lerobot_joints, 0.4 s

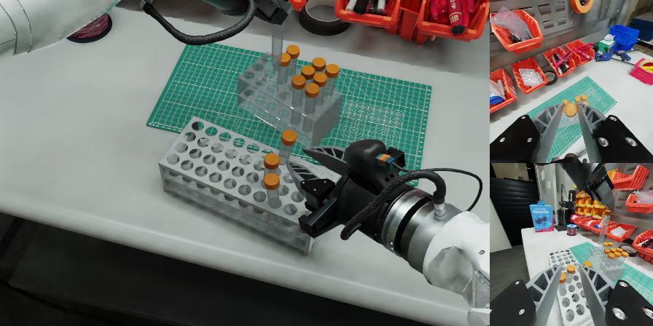R joints 4 -23 -10 -129 87 12 -10, 453 25 180, 58 75 -31, 79 -61 3, 26. L joints -40 -55 37 -73 -110 40 -17, 645 93 255, 56 -46 -69, -65 -76 -2, 20. Camera 13 0 765, 58 13 -80, 21 -98 0
{"right_j1.pos": 3.9, "right_j2.pos": -23.2, "right_j3.pos": -10.0, "right_j4.pos": -129.3, "right_j5.pos": 87.2, "right_j6.pos": 12.1, "right_j7.pos": -10.5, "right_grip.pos": 32, "left_j1.pos": -40.0, "left_j2.pos": -55.2, "left_j3.pos": 36.7, "left_j4.pos": -72.6, "left_j5.pos": -110.4, "left_j6.pos": 40.5, "left_j7.pos": -16.8, "left_grip.pos": 24}

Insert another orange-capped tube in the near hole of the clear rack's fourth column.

{"right_j1.pos": -6.5, "right_j2.pos": -24.7, "right_j3.pos": -11.6, "right_j4.pos": -128.8, "right_j5.pos": 79.2, "right_j6.pos": 7.6, "right_j7.pos": -12.3, "right_grip.pos": 33, "left_j1.pos": -35.1, "left_j2.pos": -56.3, "left_j3.pos": 37.8, "left_j4.pos": -70.5, "left_j5.pos": -109.0, "left_j6.pos": 36.2, "left_j7.pos": -16.9, "left_grip.pos": 17}
